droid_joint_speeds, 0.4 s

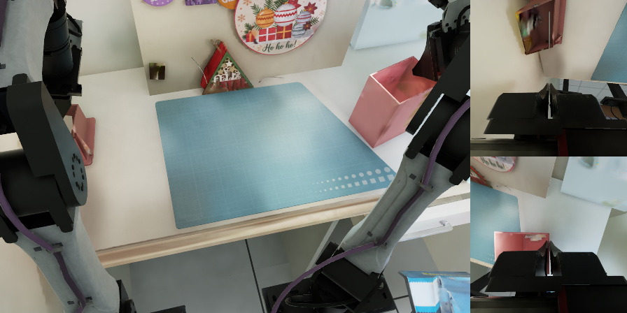R joints -52 112 94 -50 -46 -60, 350 -449 139, 72 24 -65, 31 -95 -1, 3. L joints 0 107 105 -83 -12 7, 327 213 182, 8 21 -97, -10 -97 -22, 2. Camera -120 28 706, 52 -13 -85, -21 -98 2

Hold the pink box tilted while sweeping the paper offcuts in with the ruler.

[0.00, 0.00, 0.00, 0.00, 0.00, 0.00, 1.00, -0.01, 0.05, 0.01, 0.01, 0.00, -0.03, 1.00]
